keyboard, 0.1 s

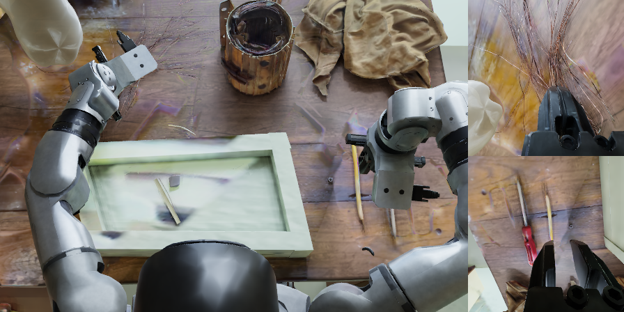R 222 723 235, 0 100 -7, -100 0 8, 18. L -197 833 433, 4 90 44, 50 36 -78, 0. Camera 857, 2 94 33, 100 -2 0

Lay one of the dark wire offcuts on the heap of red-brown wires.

R> x1 L> x1
